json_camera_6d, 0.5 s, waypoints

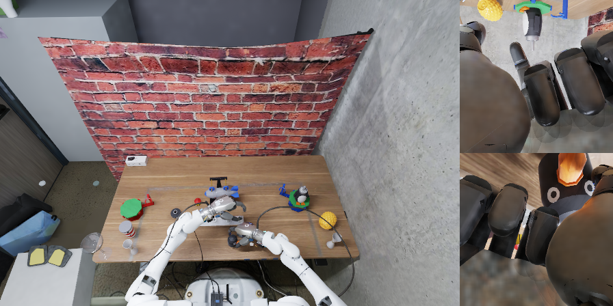R 21 478 1271, -32 71 63, 37 70 -61, 50, tips -71 -134 230, -68 -201 231, -30 -140 134, -6 -137 140, 10 -146 127. L 63 316 1200, 67 54 51, 43 -84 33, 31, tips -60 150 218, -59 191 219, -28 154 120, -7 157 116, 12 162 110. Camera 1339, -1 -65 -76
{"right": {"position": [0.021, 0.478, 1.271], "rotation": [0.872, -0.043, 0.487, 0.373, 0.702, -0.606], "gripper": 0.050, "thumb": [-0.071, -0.134, 0.230], "index": [-0.068, -0.201, 0.231], "middle": [-0.030, -0.140, 0.134], "ring": [-0.006, -0.137, 0.140], "little": [0.010, -0.146, 0.127]}, "left": {"position": [0.063, 0.316, 1.200], "rotation": [-0.610, 0.005, 0.792, 0.427, -0.840, 0.334], "gripper": 0.031, "thumb": [-0.060, 0.150, 0.218], "index": [-0.059, 0.191, 0.219], "middle": [-0.028, 0.154, 0.120], "ring": [-0.007, 0.157, 0.116], "little": [0.012, 0.162, 0.110]}}

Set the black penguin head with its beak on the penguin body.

{"right": {"position": [0.143, 0.351, 1.307], "rotation": [0.943, 0.213, 0.257, 0.002, 0.766, -0.642], "gripper": 0.003, "thumb": [-0.071, -0.134, 0.230], "index": [-0.068, -0.201, 0.231], "middle": [-0.030, -0.139, 0.134], "ring": [-0.006, -0.137, 0.139], "little": [0.010, -0.146, 0.127]}, "left": {"position": [0.108, 0.295, 1.194], "rotation": [-0.678, -0.458, 0.575, 0.590, -0.805, 0.054], "gripper": 0.034, "thumb": [-0.060, 0.150, 0.218], "index": [-0.058, 0.191, 0.219], "middle": [-0.028, 0.153, 0.120], "ring": [-0.007, 0.157, 0.116], "little": [0.012, 0.162, 0.110]}}
